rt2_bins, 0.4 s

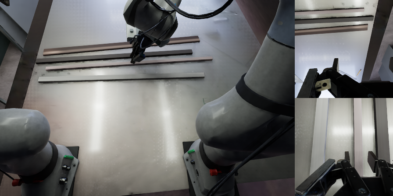R 468 -10 52, -4 45 -89, 100 7 -1, 38. L 348 351 410, 49 -1 -87, -2 100 -2, 88. Camera -124 -38 706, 49 -4 -87, -5 -100 2

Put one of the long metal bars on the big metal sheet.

0 129 128 129 128 127 128 143 128 128 128 128 128 128 0
